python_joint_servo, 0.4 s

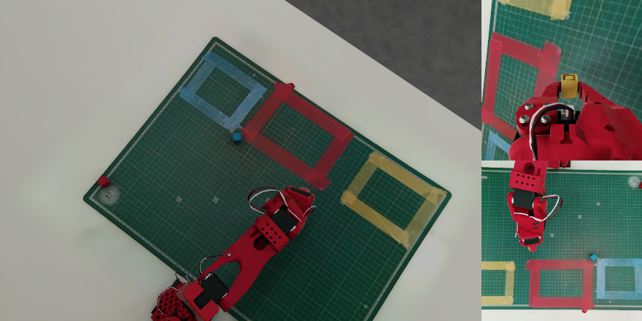R joints 10 16 -3 51 29, 293 -49 64, 45 -8 -89, -86 -29 -42, 15. Camera 161 -4 749, 16 13 -98, 61 -79 0
arm.servo_j([0.176, 0.271, -0.060, 0.883, 0.500])
arm.gripper.move(0.015)

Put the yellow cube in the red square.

arm.servo_j([0.058, 0.286, 0.101, 0.411, -0.242])
arm.gripper.move(0.000)
